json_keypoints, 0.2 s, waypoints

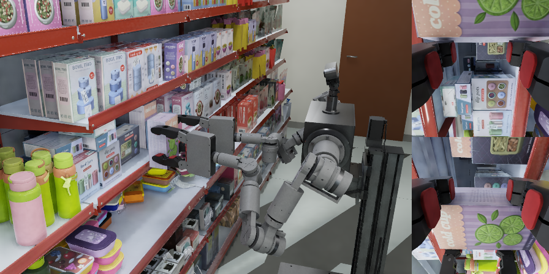R 766 -8 125, 100 6 -1, -1 1 -100, 106. L 778 157 131, 97 -26 -1, 1 5 -100, 106. Base. Camera 62 1697 774, 29 -89 -34, -95 -31 0
{"right": {"points": [645.8, -15.7, 126.8, 766.3, -9.1, 188.4, 764.7, -7.6, 62.5]}, "left": {"points": [662.3, 187.7, 131.3, 778.8, 160.1, 67.7, 777.7, 153.4, 193.5]}, "base": [0.0, 0.0, 0.000]}

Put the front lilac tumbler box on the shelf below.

{"right": {"points": [645.0, -19.6, 119.3, 765.0, -12.8, 181.9, 764.5, -11.9, 55.9]}, "left": {"points": [661.8, 182.9, 122.5, 779.0, 155.4, 60.3, 776.8, 149.5, 186.1]}, "base": [-0.2, 0.2, 0.000]}
